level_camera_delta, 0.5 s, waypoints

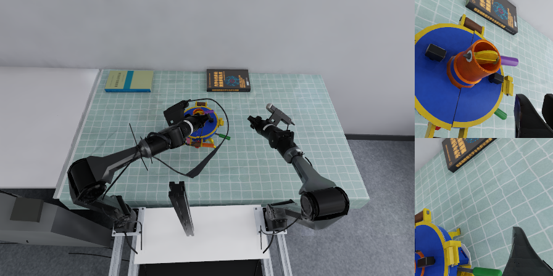R 222 766 546, -16 66 74, 81 51 -28, 31. L -18 697 515, 36 58 73, 82 -56 5, 18. Camera 968, 1 85 52, 100 -2 0

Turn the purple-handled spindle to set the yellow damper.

R447485492476509541501 L501499502501501499499
